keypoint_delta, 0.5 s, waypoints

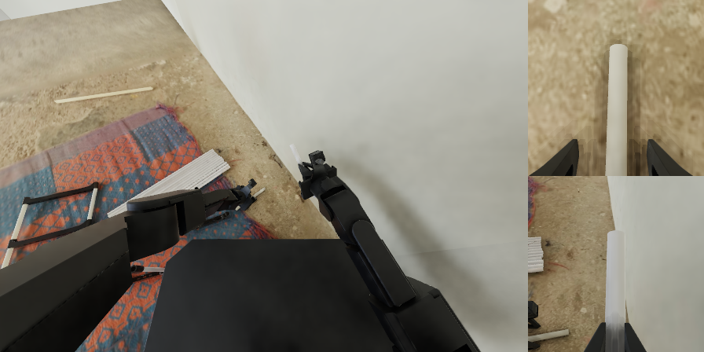R 116 425 275, -32 37 87, 91 -15 40, 11. L -58 756 317, 49 77 40, 64 0 -77, 45. Base. Camera 771, 0 87 49, 100 0 0

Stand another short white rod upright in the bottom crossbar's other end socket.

R500500500510498505489502496 L500500500471500535529500465 B500500500
